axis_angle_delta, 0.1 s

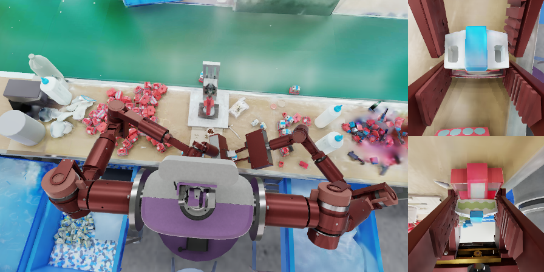R 246 -156 43, -17 74 -65, -98 -19 4, 36. L 240 -129 21, 8 -49 -87, -98 -17 1, 47. Camera -41 -13 1148, 32 1 -95, 8 -100 1

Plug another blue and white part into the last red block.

right position: -0.1 -0.1 -0.2; rotation: -0.81 0.57 -0.15 0.2; gripper: 5.2
left rotation: -0.54 -0.70 -0.46 0.1; gripper: 6.3
